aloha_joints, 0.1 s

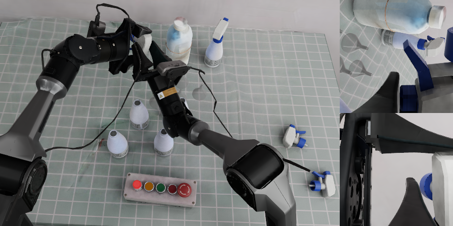R joints 38 122 -79 11 -62 25, 480 60 258, 82 44 36, 57 -60 -56, 55. L joints -15 106 -98 -43 41 -39, 490 72 256, 59 -59 -55, 44 -34 83, 74. Camera -2 3 861, 44 -2 -90, 2 -100 3
[-0.262, 1.844, -1.707, -0.753, 0.718, -0.687, 0.74, 0.670, 2.129, -1.383, 0.193, -1.079, 0.444, 0.55]

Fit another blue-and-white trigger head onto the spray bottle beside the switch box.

[-0.257, 1.844, -1.705, -0.755, 0.718, -0.686, 0.63, 0.658, 2.143, -1.422, 0.177, -1.035, 0.452, 0.54]
